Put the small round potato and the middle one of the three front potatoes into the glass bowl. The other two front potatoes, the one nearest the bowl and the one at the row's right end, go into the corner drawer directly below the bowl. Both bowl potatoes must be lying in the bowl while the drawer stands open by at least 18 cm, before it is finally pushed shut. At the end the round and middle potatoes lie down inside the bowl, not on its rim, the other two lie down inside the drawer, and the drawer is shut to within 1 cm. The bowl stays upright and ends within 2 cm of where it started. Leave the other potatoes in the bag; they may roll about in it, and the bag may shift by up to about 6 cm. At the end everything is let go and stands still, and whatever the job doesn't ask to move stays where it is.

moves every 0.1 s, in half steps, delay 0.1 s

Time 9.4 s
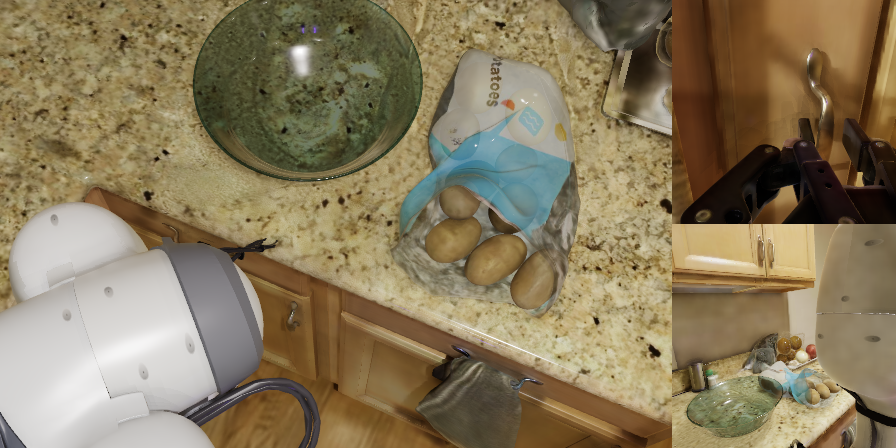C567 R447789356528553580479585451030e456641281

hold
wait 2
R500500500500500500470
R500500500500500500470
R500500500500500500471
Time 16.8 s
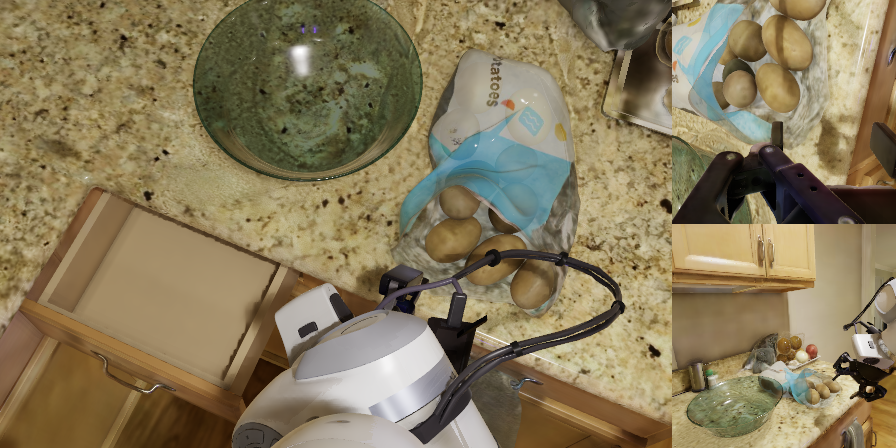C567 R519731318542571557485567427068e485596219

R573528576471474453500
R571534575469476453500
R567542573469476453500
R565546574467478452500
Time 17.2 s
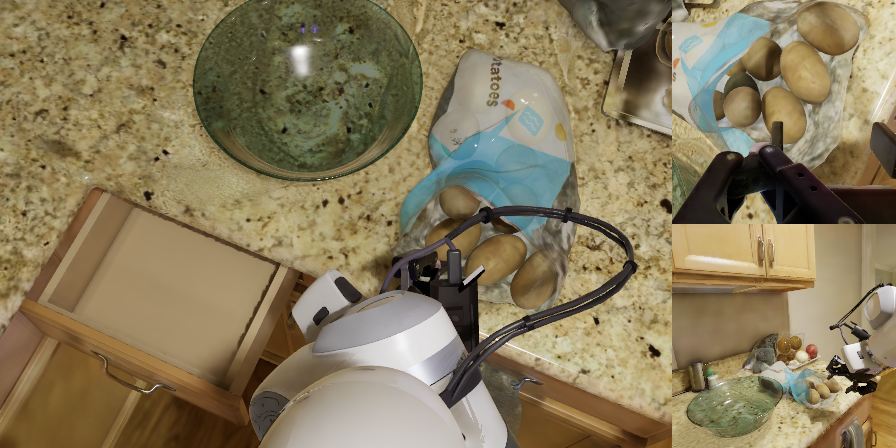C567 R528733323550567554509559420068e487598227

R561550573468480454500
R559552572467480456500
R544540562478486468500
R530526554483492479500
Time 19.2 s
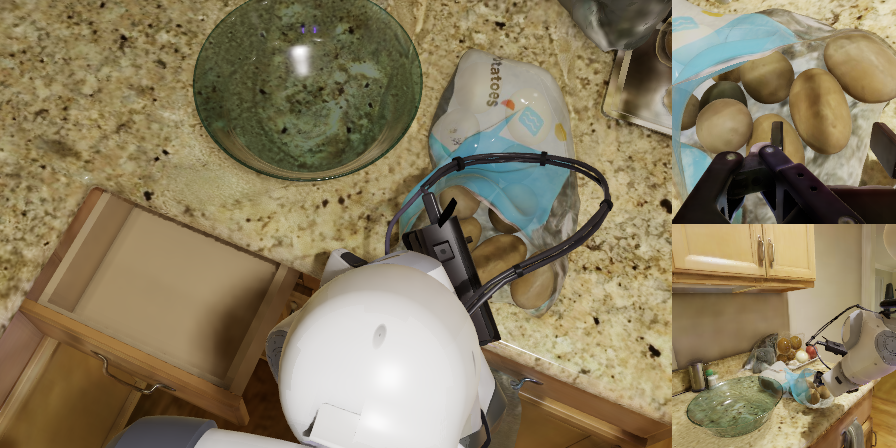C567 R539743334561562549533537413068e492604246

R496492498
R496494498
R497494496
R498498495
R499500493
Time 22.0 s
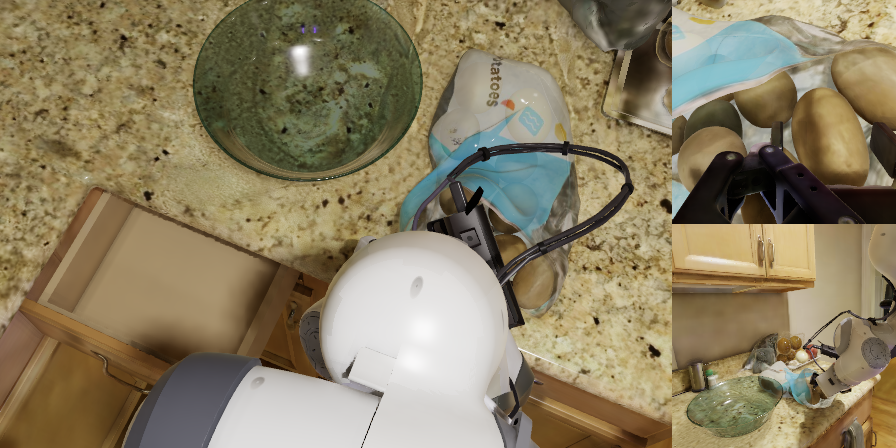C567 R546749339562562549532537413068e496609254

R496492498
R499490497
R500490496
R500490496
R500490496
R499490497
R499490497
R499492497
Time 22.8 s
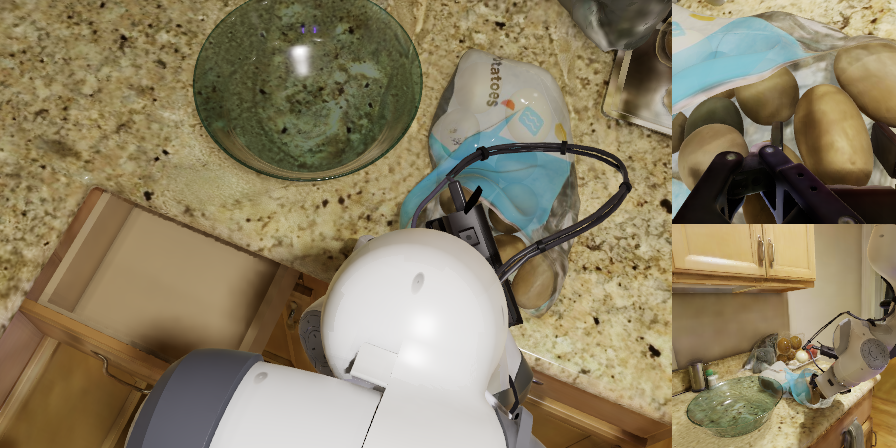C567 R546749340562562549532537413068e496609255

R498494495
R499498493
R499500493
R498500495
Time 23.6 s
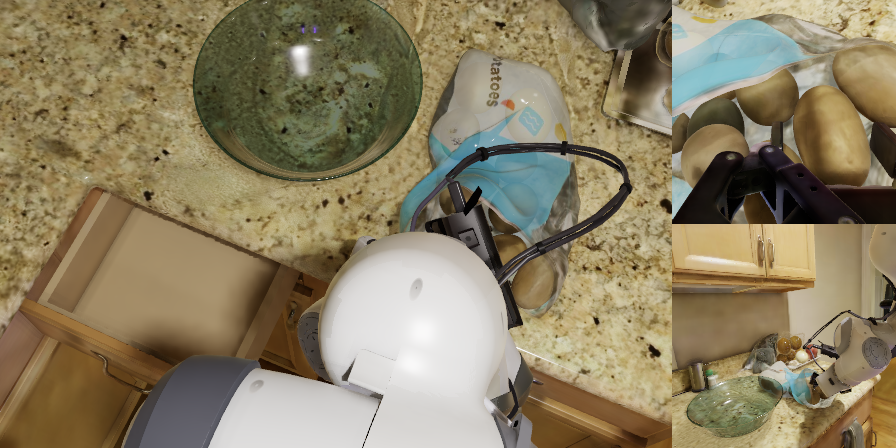C567 R546748339562562549532537413068e496608254

hold
R502500501500500500460
R502500501500500500460
R502500501500500500460
R501498503500500500460
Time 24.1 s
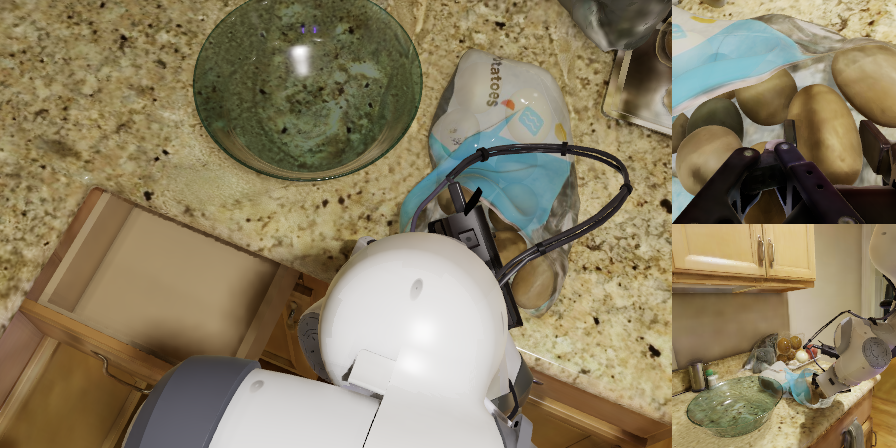C567 R546748339562562549532537413050e496608254

R501498503500500500460
R499498502500500500460
R499498502500500500460
hold
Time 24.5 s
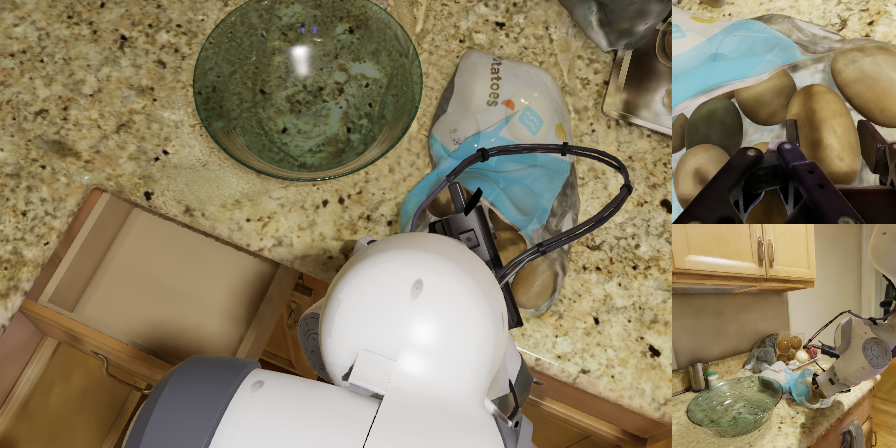C567 R546748339562562549532537413048e496608254

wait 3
R492474494
R485452484
R468428474502506505490
R452412465504512511490
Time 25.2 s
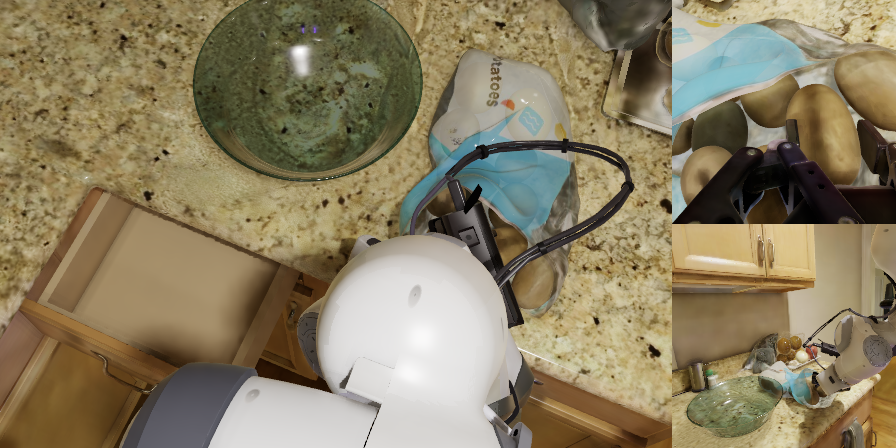C567 R545745339561561549532537413048e495607251

R430400456509522519490
R414394453512530526490
R405398458515534529490
R402402463517536530490
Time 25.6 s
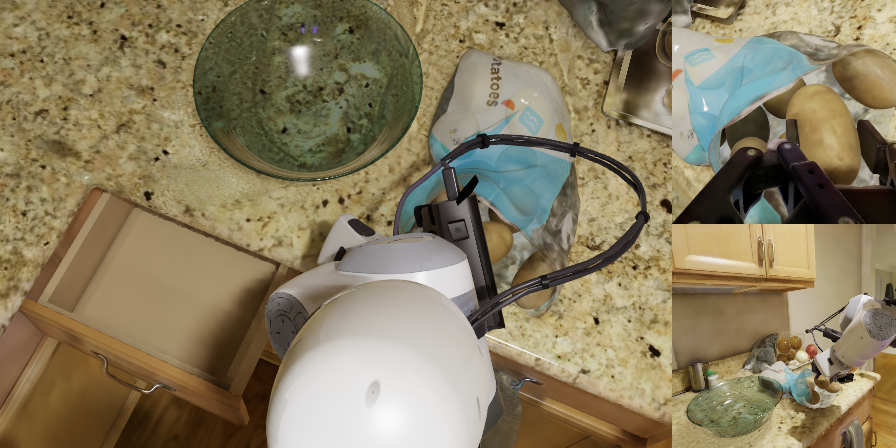C567 R536732336561565546519544412048e490600238

R407418486515536534490
R412430505514536535490
R417450545508534539490
R422466578503532541490
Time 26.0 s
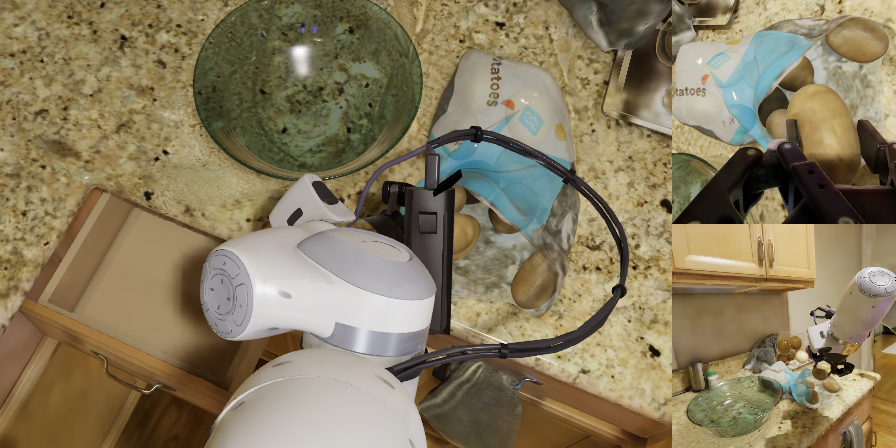C567 R523719334557572540494552415048e484597223

R430482613498530541490
R437494640495530540490
R440516657493530539490
R439534668492530540490
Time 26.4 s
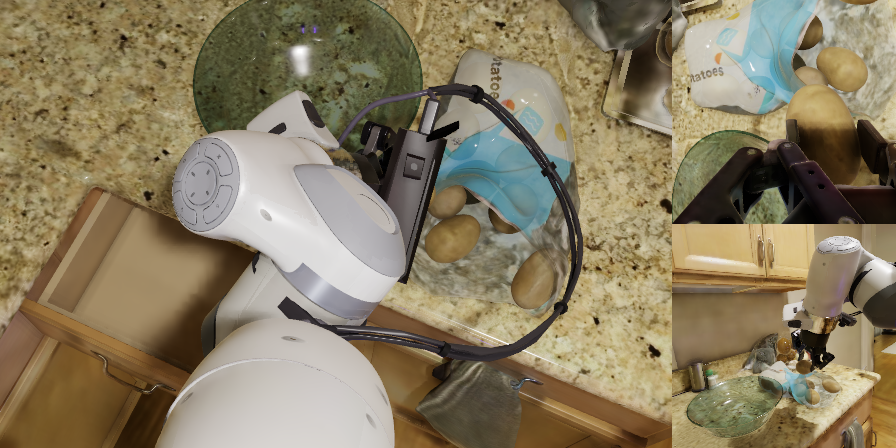C567 R512711346547582534471550419048e483597226

R438556672494528541490
R436568671496526542490
R437582665501524540490
R437592658506522538490
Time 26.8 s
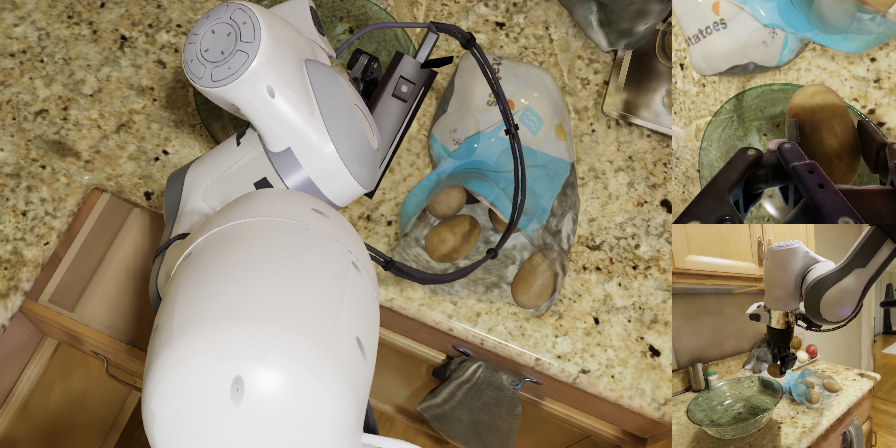C567 R503714366533590528451542424048e485602243

R436602651509522537490
R436610647513524539490
R442610634514524537490
R449608624514524535490
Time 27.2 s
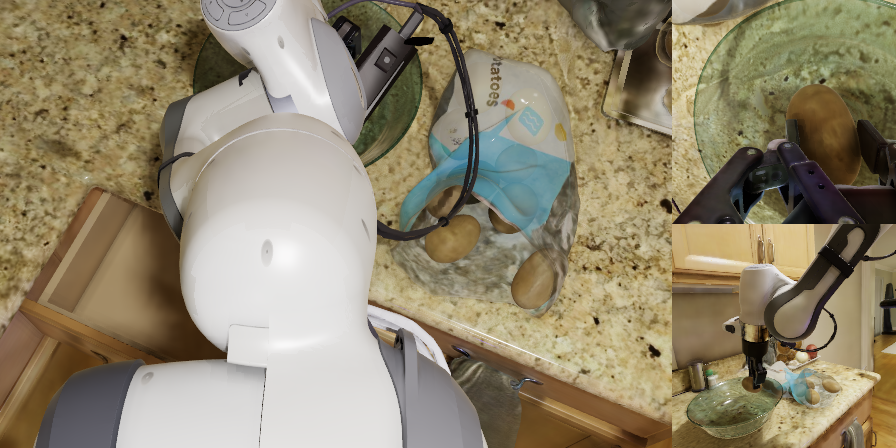C567 R493725385521593530438536430048e486612260

R464598600510520527490
R474590579507514519490
R484578559503512512490
R487568547502510510490e493558552
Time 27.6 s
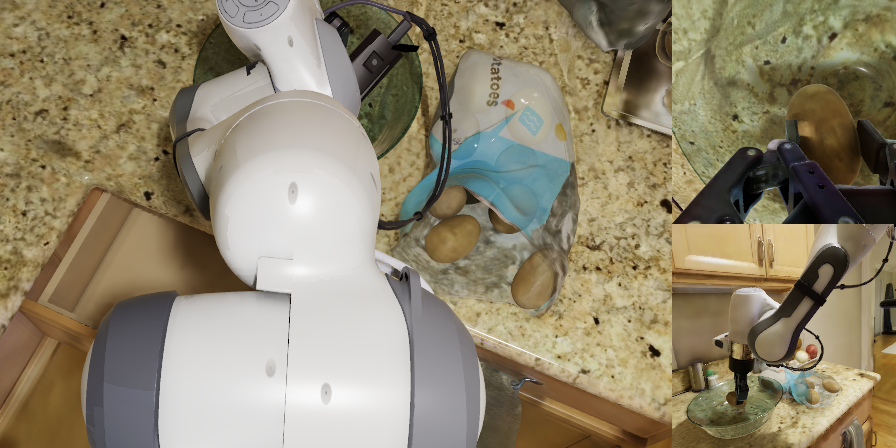C567 R488737396513593533431533435048e488621272

R490552535501508507490
R491538529501508507490
R493530523502506505490
R495526520502506505490
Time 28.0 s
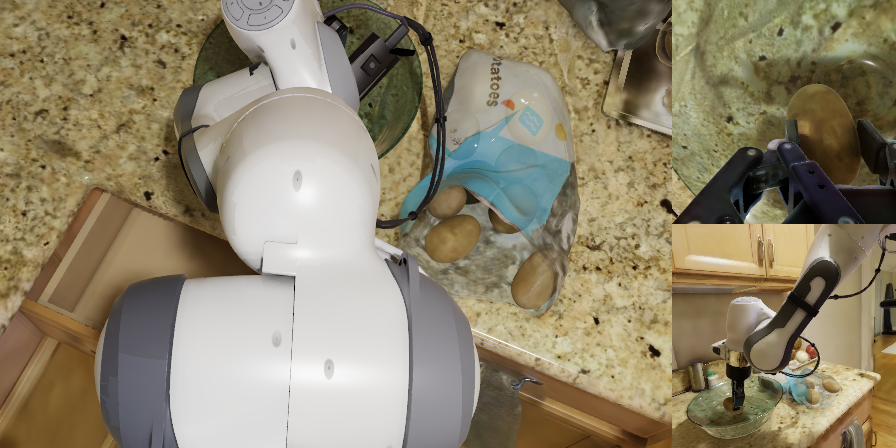C567 R488741399512593533430532436048e488625275

R496526518500506504490
R496526518500506504490
R497526516
R496520514
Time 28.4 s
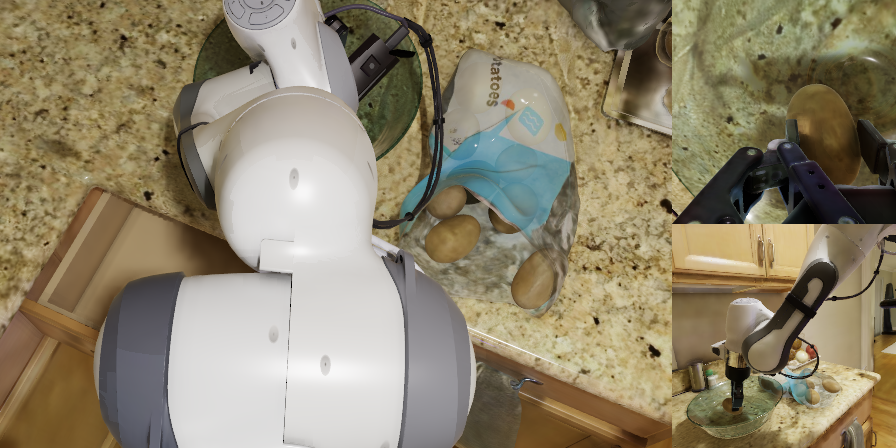C567 R487742400511594533428531437048e488626276

R498512510
R500504504
hold
R503502495
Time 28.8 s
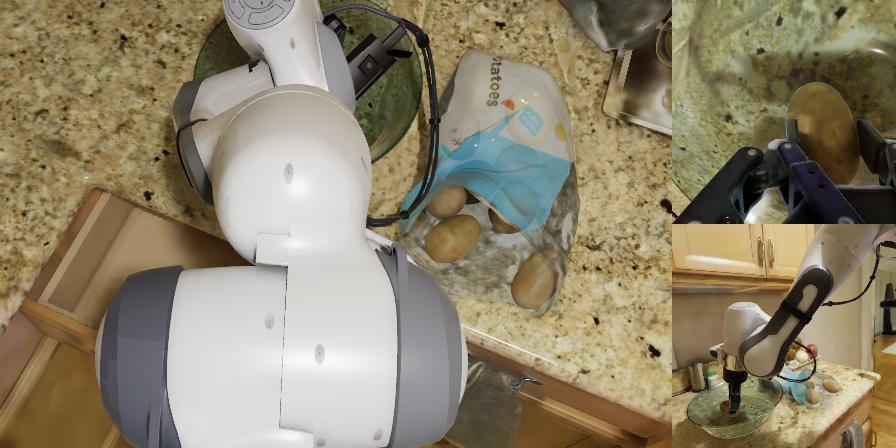C567 R487744402511593534428531438048e487628278

R503502495
R503502495
R503502495
R503500495
R503500495
R503500495
R503500495
R501500494
R501500494
R501500494
R501500494
R501500494
R501500494
R499500497500500500518
R500500500500500500518
R495466487500500500518
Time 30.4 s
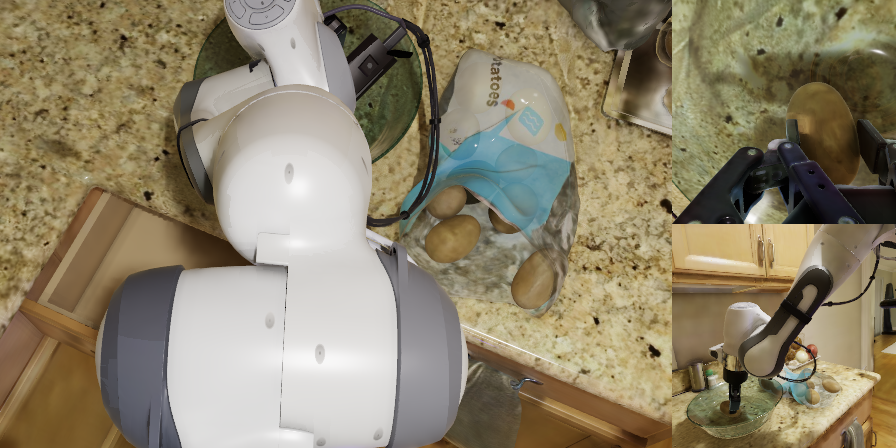C567 R487744402511593534428531438050e487628277

R493432472500500500513
R503408442498512508500
R514392409499522517500
R526394378500532524500
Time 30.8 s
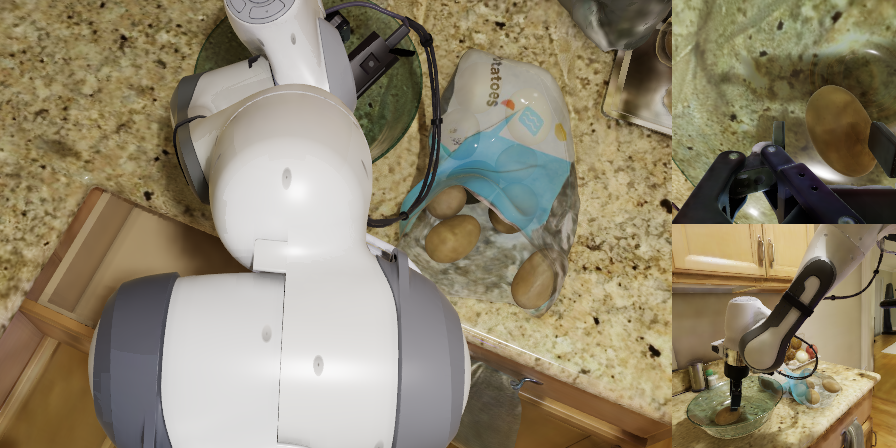C567 R487739399510594533425529441065e487624274

R538404357500538529500
R542416348499540530500
R542422348499542530500
R544434353502540529500
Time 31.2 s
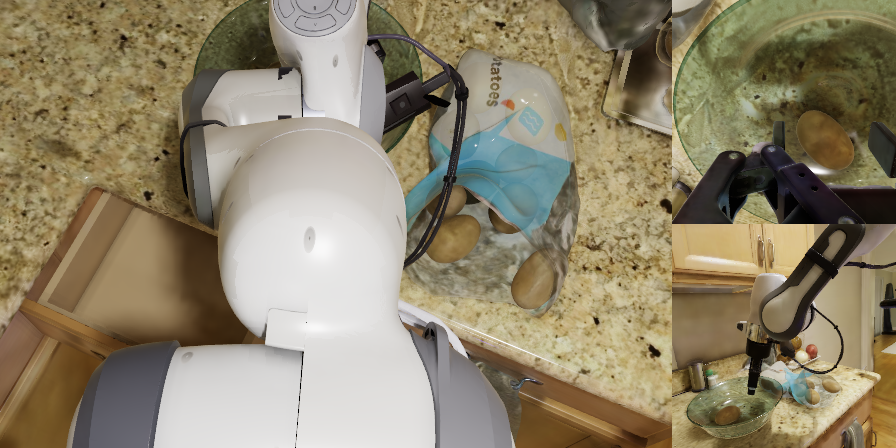C567 R494727382502595530411515458065e490611259

R547442356503540528500
R553456362507538528500
R561466365511538529500
R567480370517536530500
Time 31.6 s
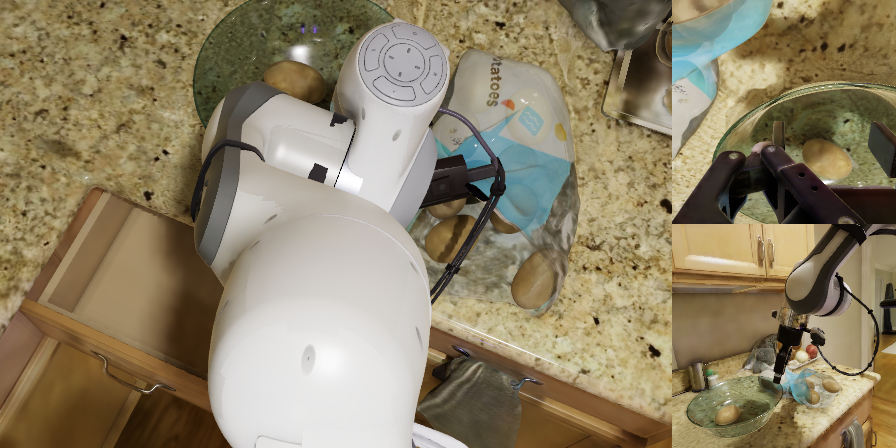C567 R502721361491595531402498479065e489602242

R574490374520534529500
R582504377520534529500
R587512384520534529500
R581520407520534529500
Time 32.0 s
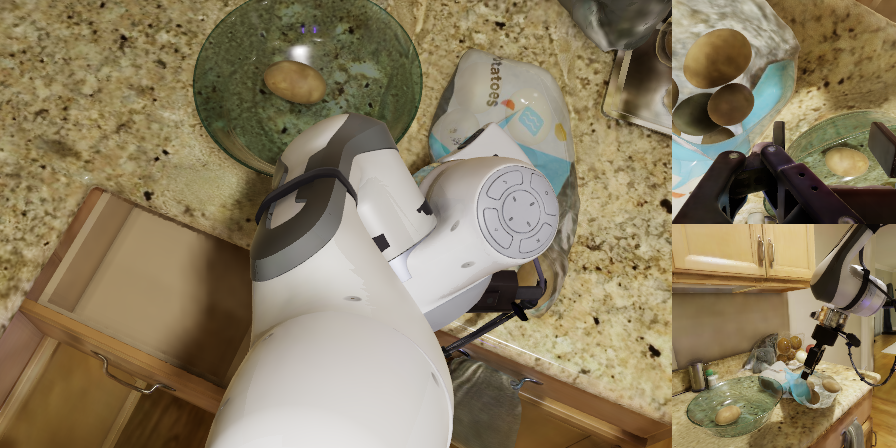C567 R514723342481589541402480498065e486598231

R573526433521532532500
R557524467517536525500
R547524493510538520500
R536530517504542515500
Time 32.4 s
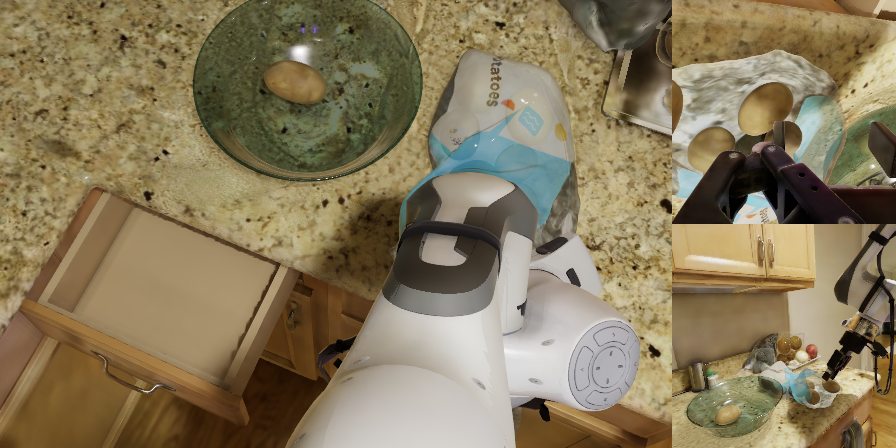C567 R525729330477581553408464515065e488598228

R532536530499546511500
R535544543498548508500
R533548557497550507500
R530550569497548507500
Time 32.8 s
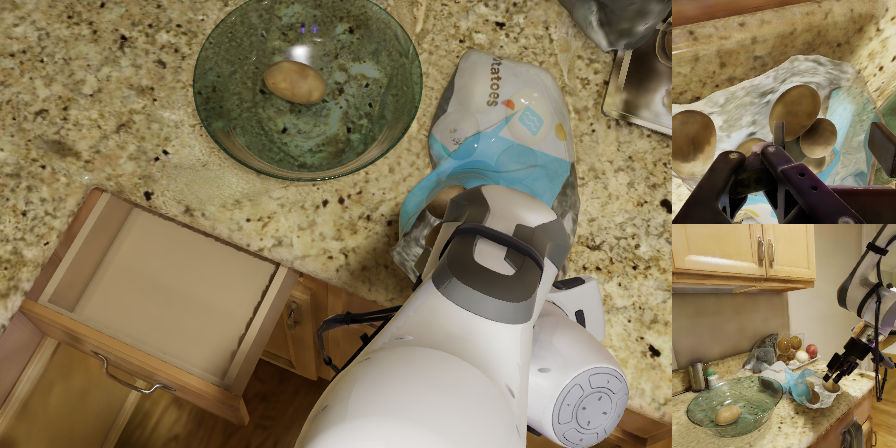C567 R529733330485579559418456537065e491599233

R529552575495546506500
R524540562496530505500
R519526549497516501500
R514512535499506497500
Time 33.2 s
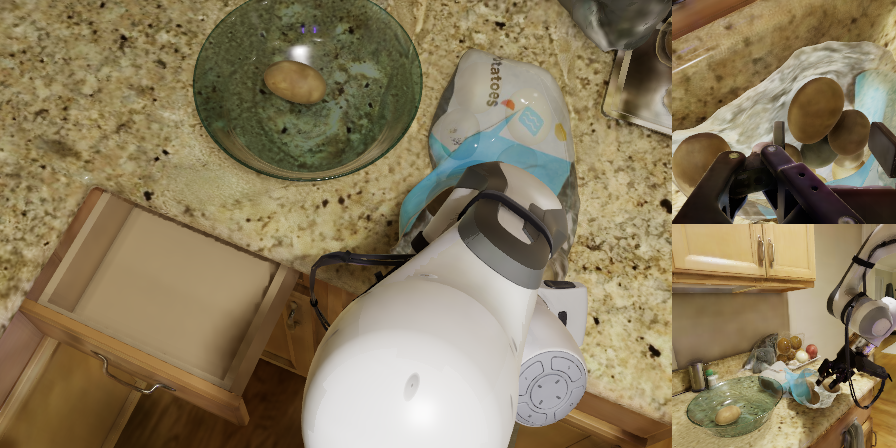C567 R532740336493580560431453555065e494602241

R512500527
R510494522
R508492521
R504496520
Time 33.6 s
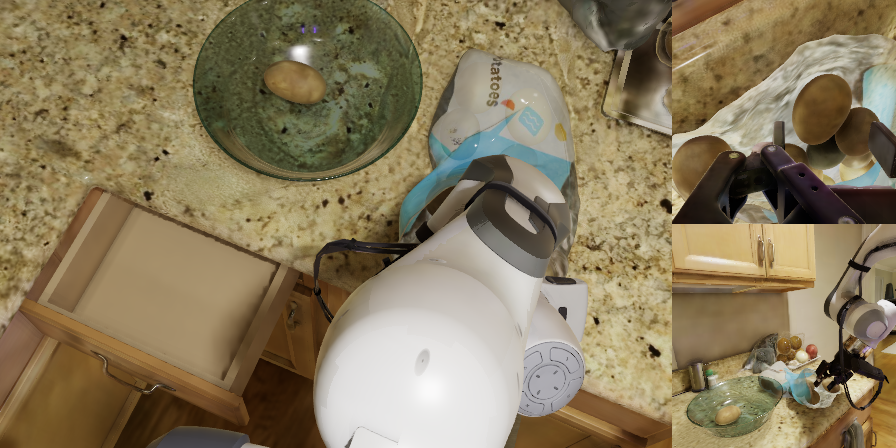C567 R533741338495580560432453556065e495603244

R502500514
R501504507
R501506503
R501504498
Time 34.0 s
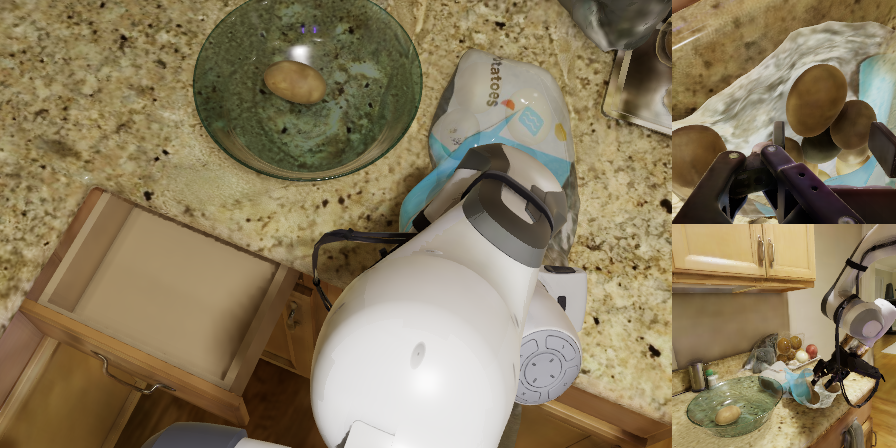C567 R533740340496580560431454556065e495604245

hold
hold
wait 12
R500514509512504499500
R499530517525506498500
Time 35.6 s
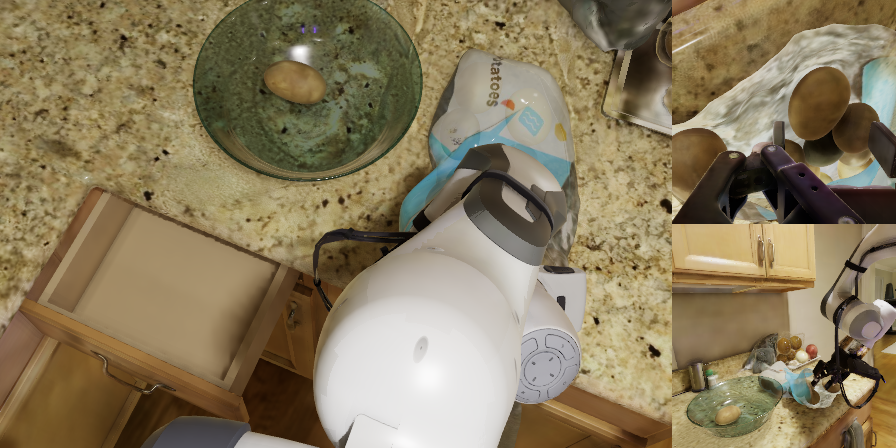C567 R533741340496580560431454556065e496604246

R498542528521504499500
R505556533512500499500
R504558535
R500556542
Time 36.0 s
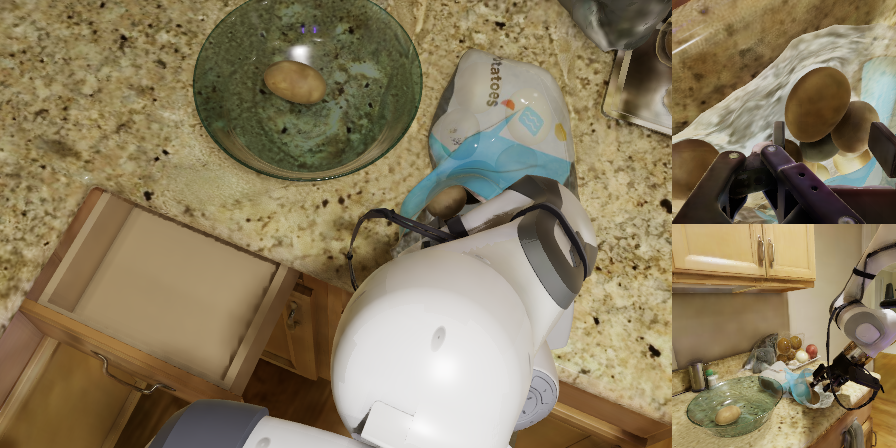C567 R533744342499573568432450553065e497605248

R500544533
R500534524
R500524515
R500518509
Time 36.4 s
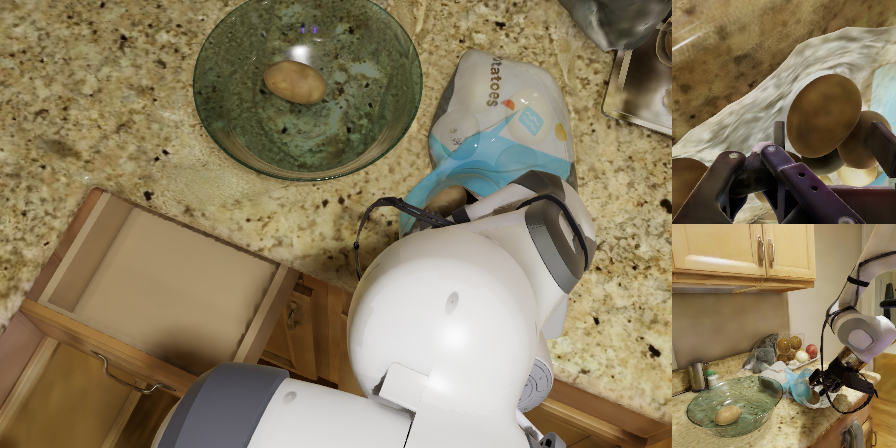C567 R533748346499573568432449553065e499608252

R500516509
R499516506
R499516506
R497514505
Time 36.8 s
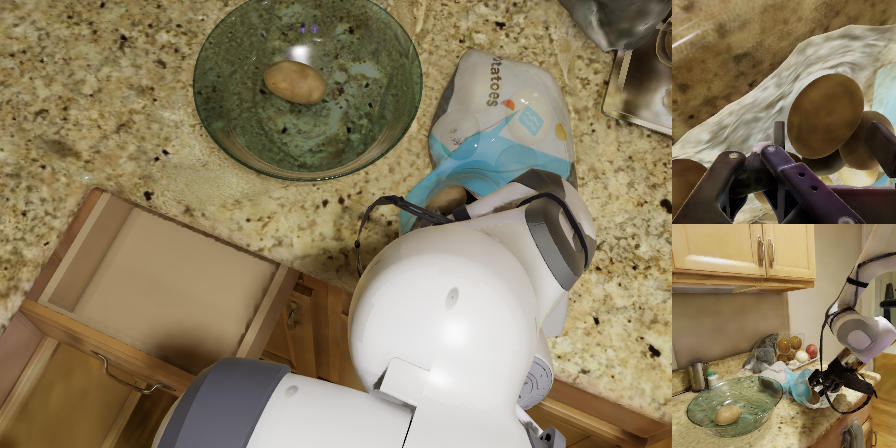C567 R533749346499573568432449553065e499609253

R498510504
R498506504
R498504504
hold
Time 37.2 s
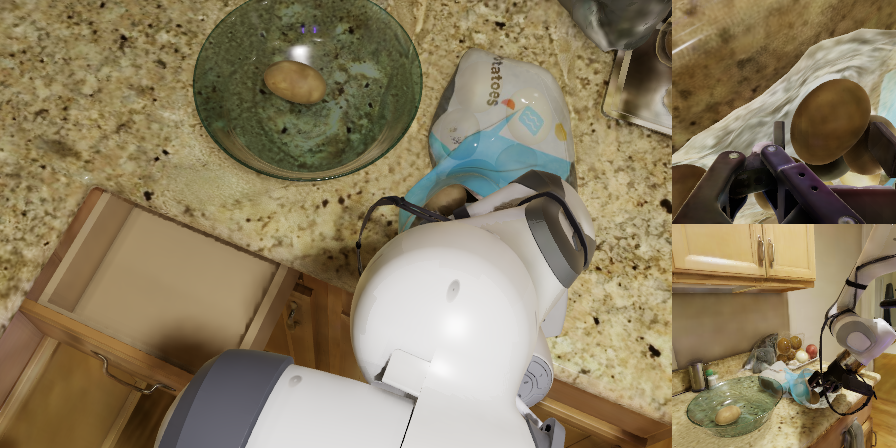C567 R533750346498573568432449553065e500609254

hold
hold
hold
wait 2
R500498500500500500460
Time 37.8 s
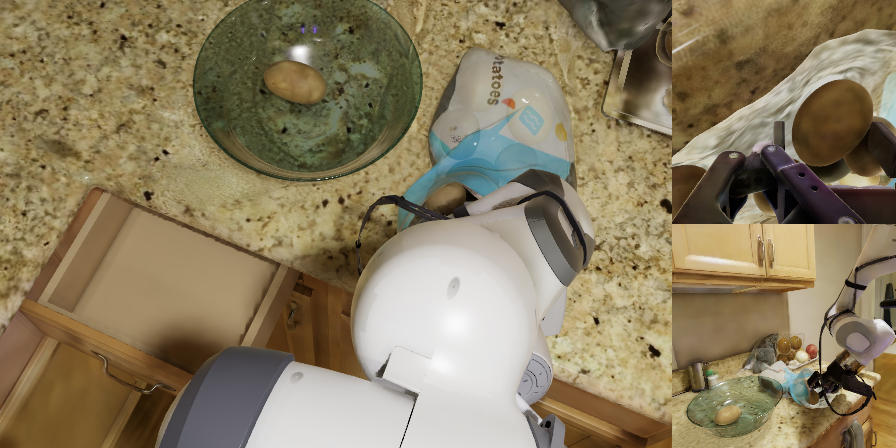C567 R533750347498573568432449553065e500610255

R500498500500500500460
R500498500500500500460
R501500498500500500460
R501500498500500500460
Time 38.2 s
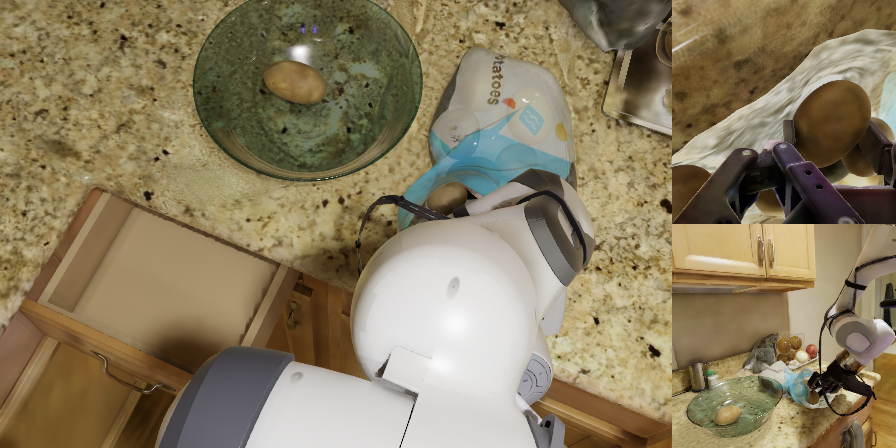C567 R533750347498573568432449553053e500610255

R501500498500500500460
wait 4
R500478480
R502458463
R495438440496492503490
R486422421491486505490
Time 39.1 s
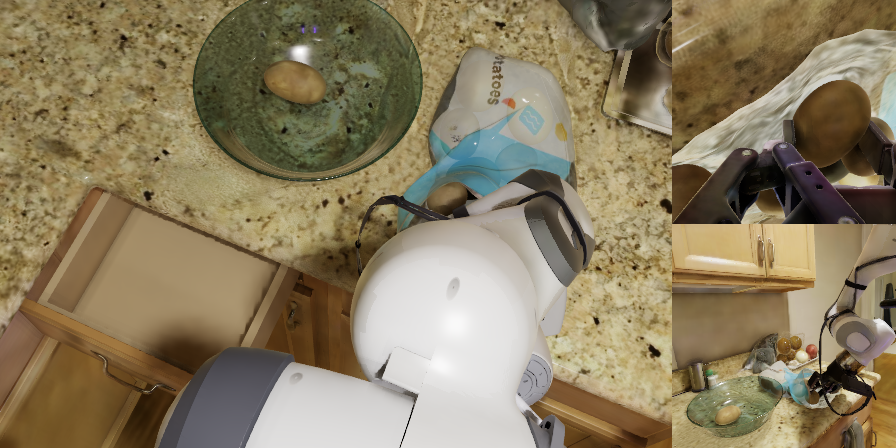C567 R533750346498573568431450552053e499609254

R469412406487474509490
R451406402482464509490
R434412405481458513490
R426420408479456512490
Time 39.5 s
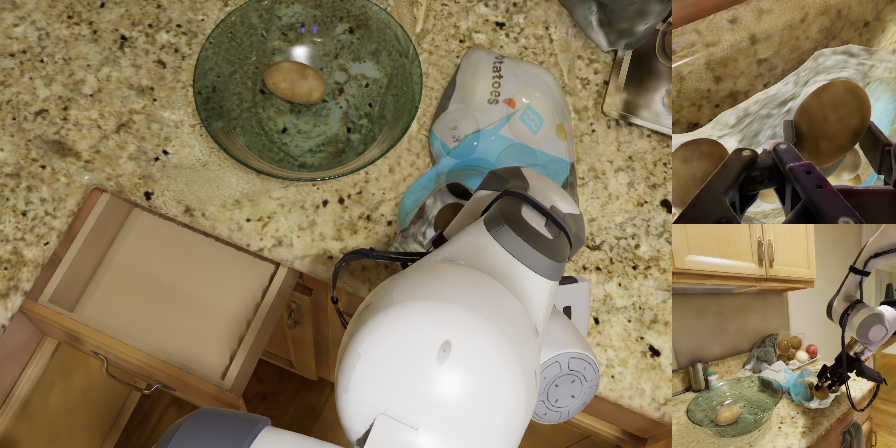C567 R531742337486578560426451546053e496604244

R420432421477462511490
R417442433476468509490
R397454465473482501490
R377462494469492495490
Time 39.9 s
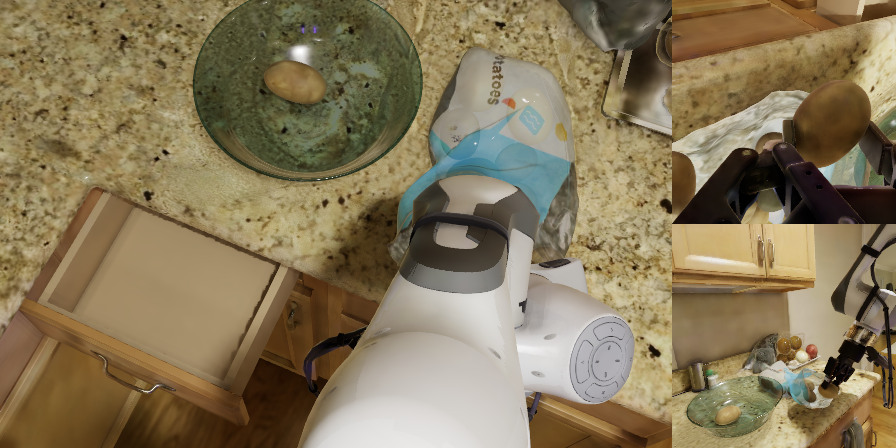C567 R520735329470583547420451535053e491599233

R358470520466498488490
R353474537466500484490
R356478548469502481490
R366478555471504482490
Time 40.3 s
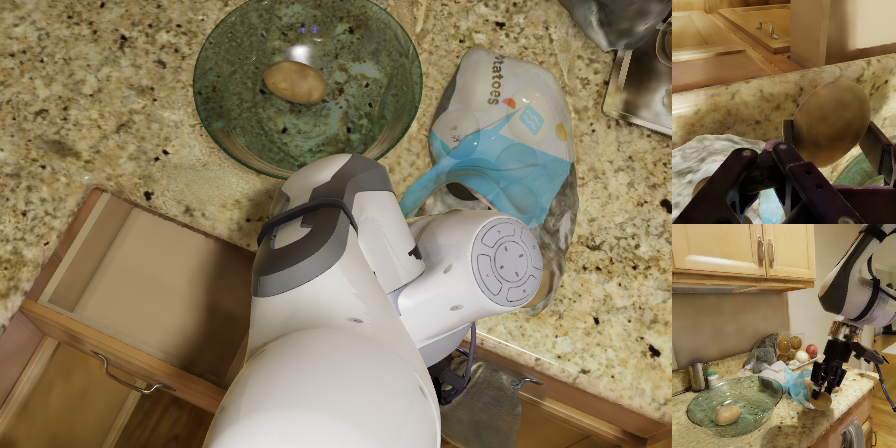C567 R498733332470591529417460540053e485598231

R371492555471506482490
R372510553469506481490
R371538539474502484490
R371558530480500486490
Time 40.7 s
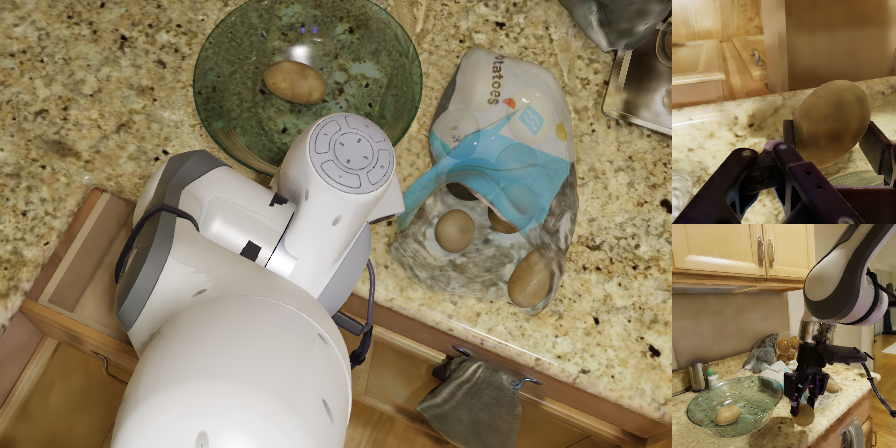C567 R476732338479597515415474545053e482599235

R378580511485496489490
R385590500490494489490
R391598489492494488490
R393602483495494487490
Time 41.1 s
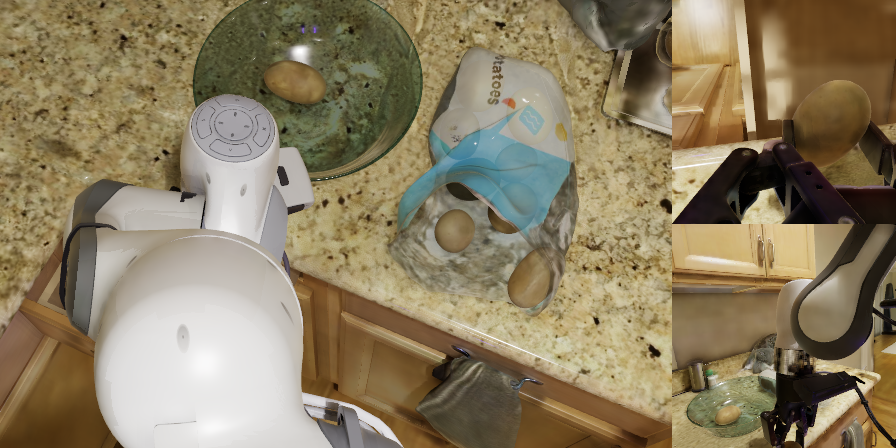C567 R457744337483598504412483544053e481604247

R397606485497494488490
R402608488497494488490
R418620506500496491490
R431630521501498494490
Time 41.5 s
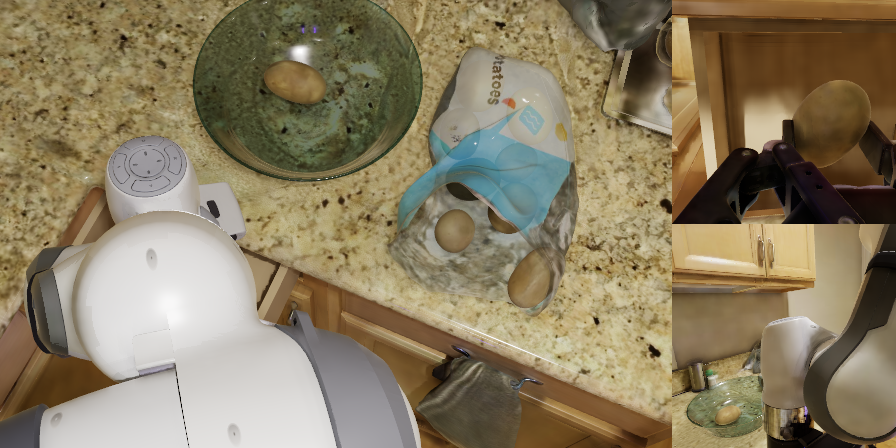C567 R441761332488599499409490541053e478611260

R449634538
R463634547
R474612545505502498490
R482590538505502498490
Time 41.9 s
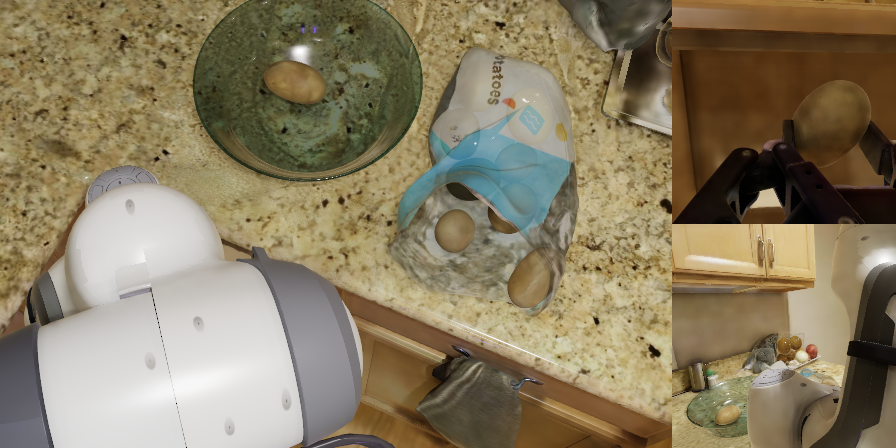C567 R434781333490599497409492540053e472624273

R486562529507502499490
R489542524507502499490
R489518519507502499490
R490500517505502498490
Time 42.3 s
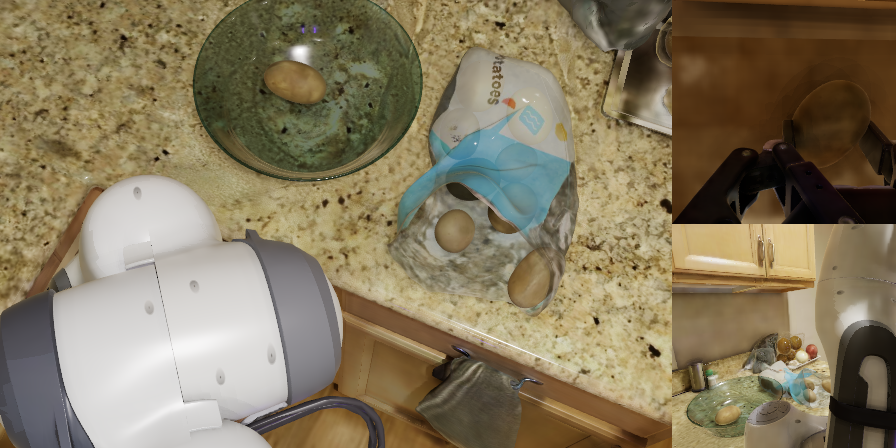C567 R433793335490599497409492540053e469634281

R489494515505502498490
R490496513505502498490
R490496511505500498490
R491496509
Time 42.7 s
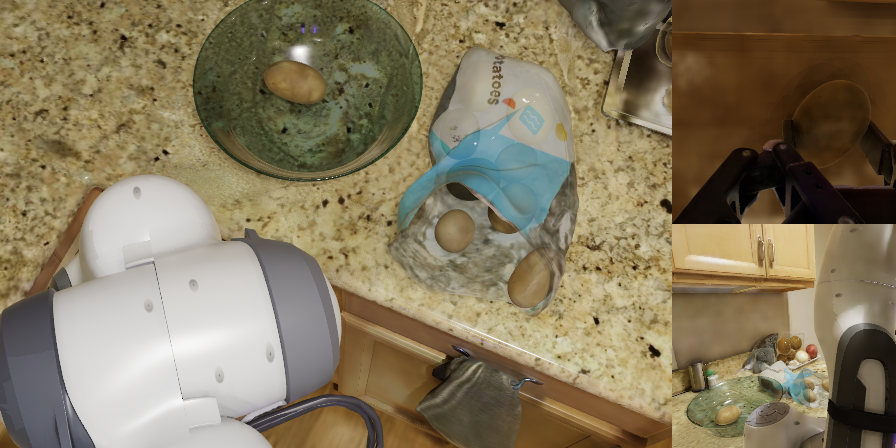C567 R433794336490599498409491540053e469635281

R493496510
R495496506
R498496504
R499496502
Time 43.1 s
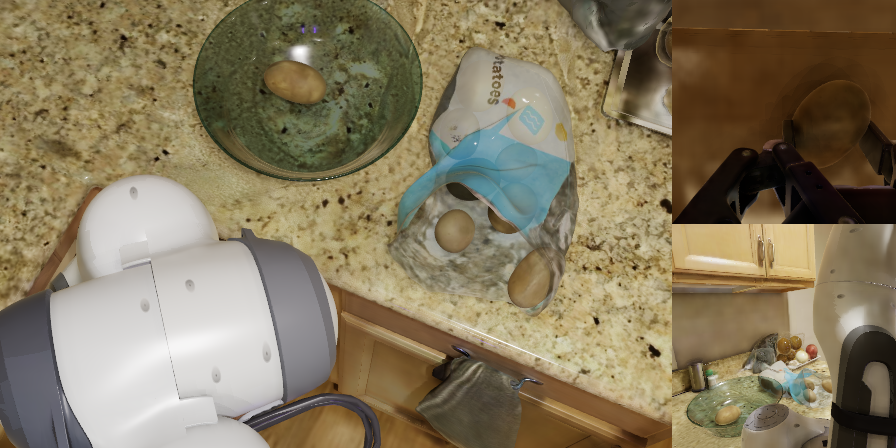C567 R432793337490600500409491540053e468635281

hold
hold
hold
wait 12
R500498500500500500514
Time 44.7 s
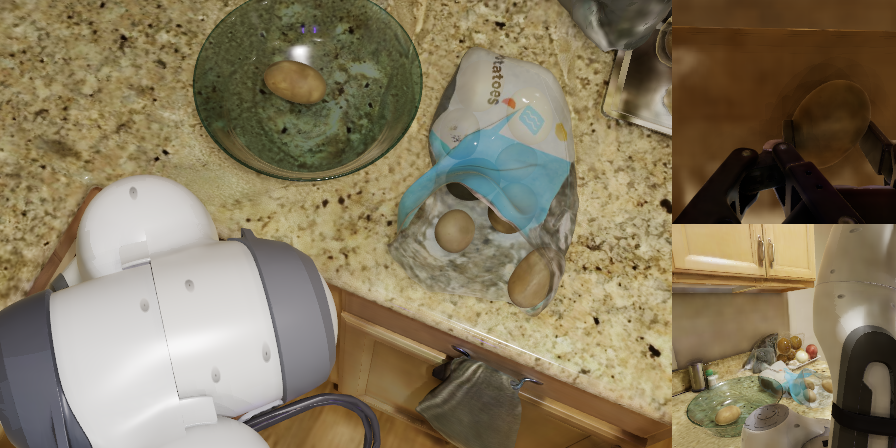C567 R432793338490600500409491540053e468635281

R500500500500500500514
R504466497500500500514
R509430495500500500511
R520390490
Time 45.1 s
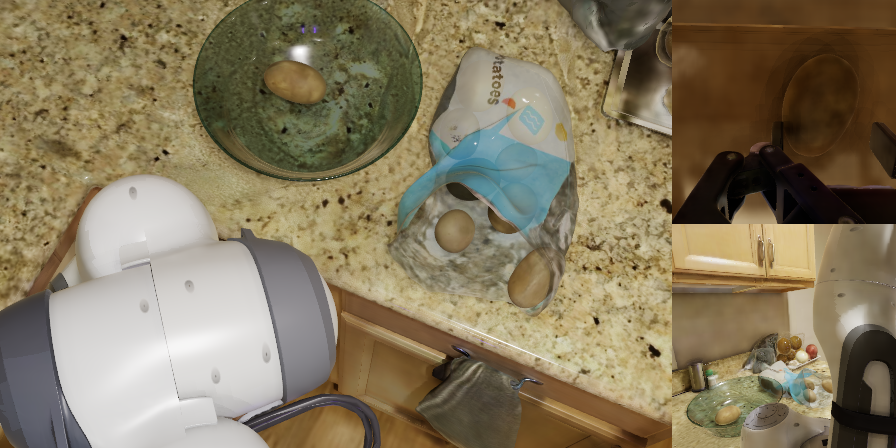C567 R432792339490600501409491540067e469634280

R532358475
R557350458
R581354445
R608380433497500501500
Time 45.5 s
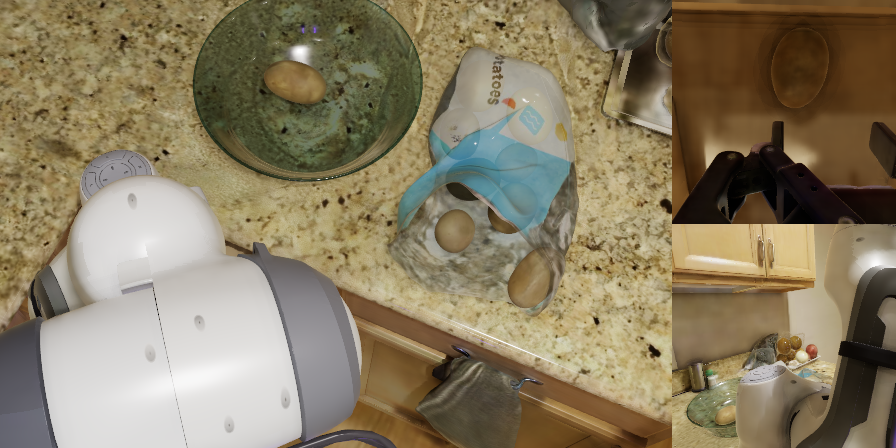C567 R435774340491600503409491540067e473622271

R624402428
R632418425498498504500
R631426427
R632428434500496504500
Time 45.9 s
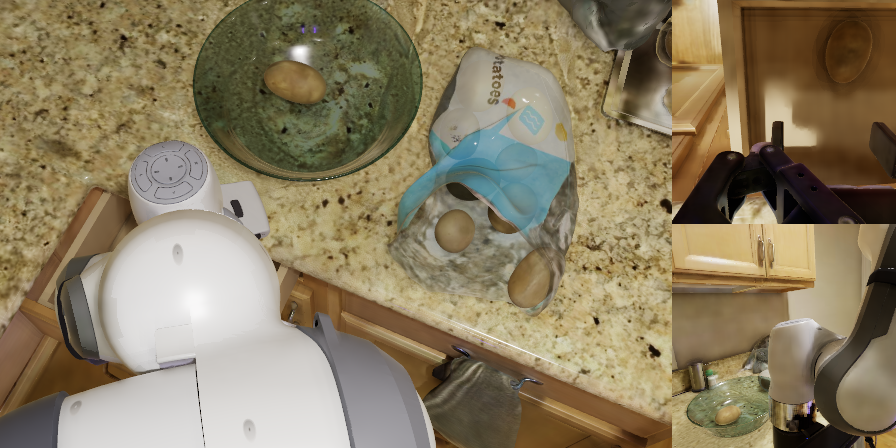C567 R454759334492600503409491541067e480609257

R630428439
R631430446509498504493
R631434451517498506493
R633438456527500508493
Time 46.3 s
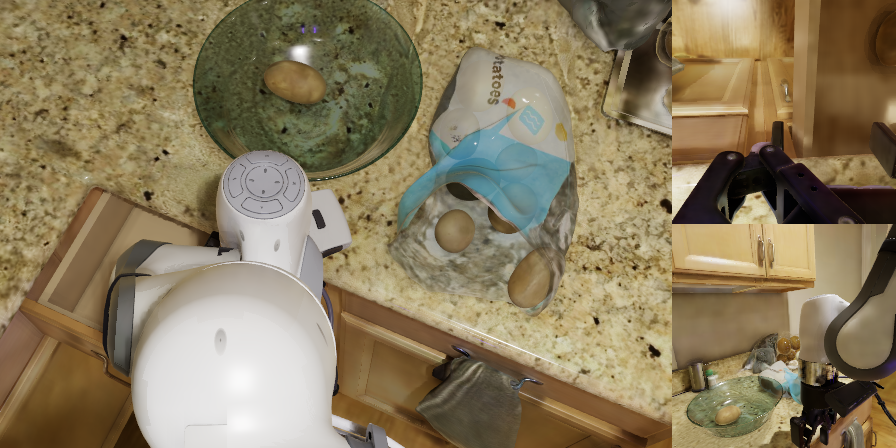C567 R475749328491599506410489541064e484602243

R637442462535500510500
R642448469540500510500
R646450475540500508500
R647456487542500509500
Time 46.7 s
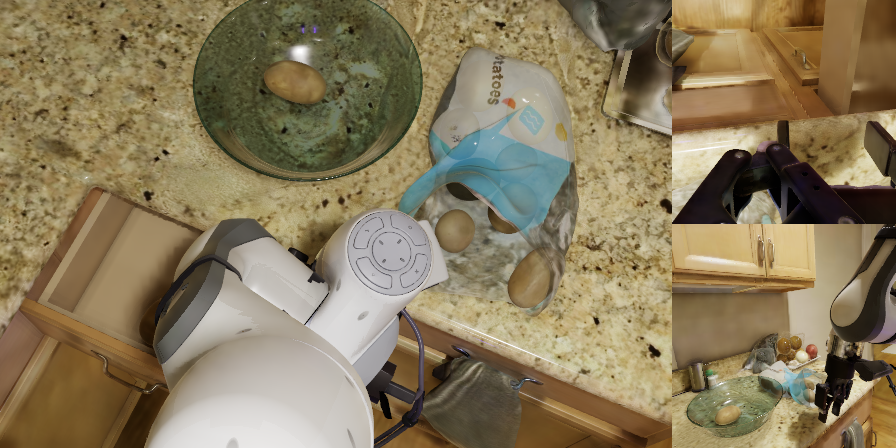C567 R496741323485596522411477540060e483598231

R647460498542502509500
R636476521544498505500
R625488549546494501500
R604510588544486490500
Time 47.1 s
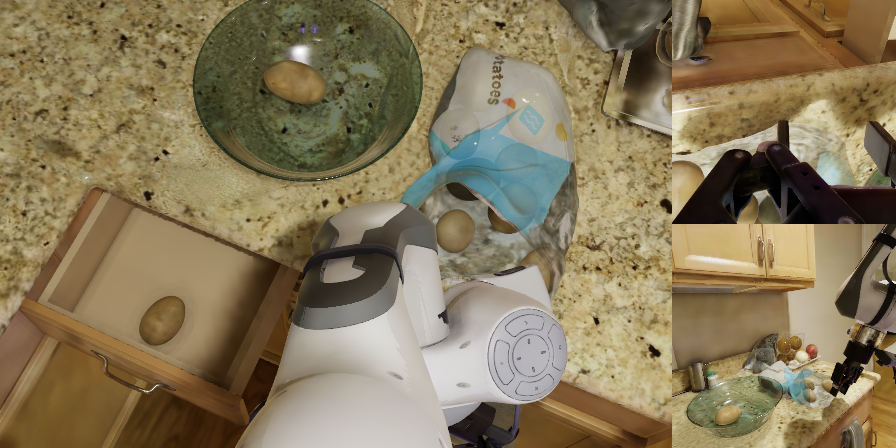C567 R519736321483589542413467535060e486598228

R590538615539480478500
R568560620529482476500
R552574617522484477500
R535564585513490486500
